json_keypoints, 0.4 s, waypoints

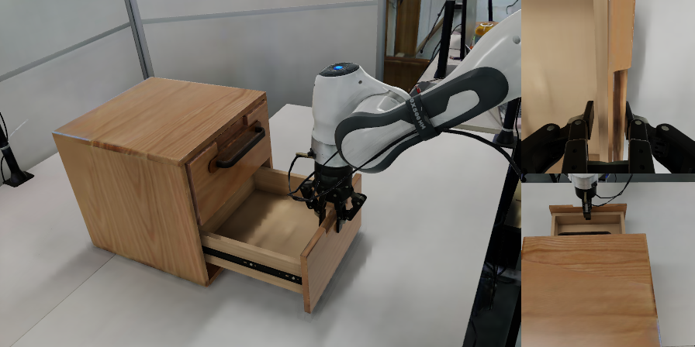R 500 34 127, 6 1 -100, -99 -9 -6, 34. Camera 128 733 765, 52 -67 -53, -82 -56 -9
{"arm": {"points": [493.3, 32.5, 247.1, 526.8, 36.5, 128.8, 473.1, 31.7, 125.8]}}

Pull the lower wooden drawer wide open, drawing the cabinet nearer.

{"arm": {"points": [490.5, 33.0, 247.4, 520.5, 36.1, 128.1, 466.6, 31.2, 126.7]}}
